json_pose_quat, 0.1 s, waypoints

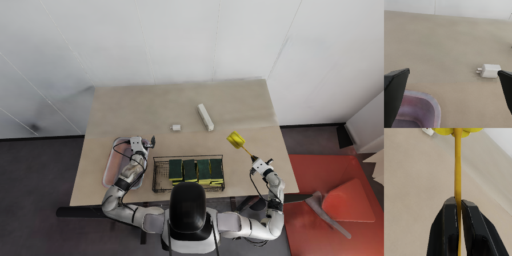R 322 -298 137, 82 39 -41, 56 -67 49, 5. L 394 247 189, 96 -2 -29, 0 -100 9, 79. Camera -82 -21 1110, 50 3 -86, 3 -100 -2
{"right": {"position": [0.322, -0.298, 0.137], "rotation": [0.032, 0.734, 0.407, 0.542], "gripper": 0.005}, "left": {"position": [0.394, 0.247, 0.189], "rotation": [0.036, 0.804, 0.029, 0.593], "gripper": 0.079}}

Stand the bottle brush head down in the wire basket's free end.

{"right": {"position": [0.326, -0.266, 0.157], "rotation": [0.051, 0.668, 0.483, 0.564], "gripper": 0.000}, "left": {"position": [0.399, 0.260, 0.190], "rotation": [0.032, 0.812, 0.040, 0.582]}}
